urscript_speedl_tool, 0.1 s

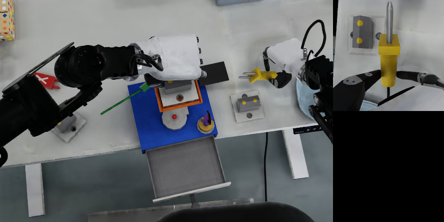R 254 1115 426, -31 94 -13, -24 6 97, 21, tips -15 123 191, -16 172 200, -26 128 150, -48 134 144, -69 139 137. L 21 877 323, 6 98 -19, 97 -2 22, 51, tips 57 120 194, 59 193 202, 60 136 146, 80 139 136, 101 145 128. Camera 1181, 0 96 29, 100 0 0

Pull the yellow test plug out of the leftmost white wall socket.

speedl(in_tool([-0.130, 0.072, 0.007, -0.12, -1.07, -0.13]), a=5) # right
rq_move(249) # right
set_thumb([0.000, 0.000, 0.000]) # right
set_index([0.000, 0.000, 0.000]) # right
set_middle([0.000, 0.000, 0.000]) # right
set_ring([0.000, 0.000, 0.000]) # right
set_little([0.000, 0.000, 0.000]) # right
speedl(in_tool([0.000, 0.000, 0.000, 0.00, 0.00, 0.00]), a=5) # left
rq_move(165) # left
set_thumb([0.000, 0.000, 0.000]) # left
set_index([0.000, 0.000, 0.000]) # left
set_middle([0.000, 0.000, 0.000]) # left
set_ring([0.000, 0.000, 0.000]) # left
set_little([0.000, 0.000, 0.000]) # left
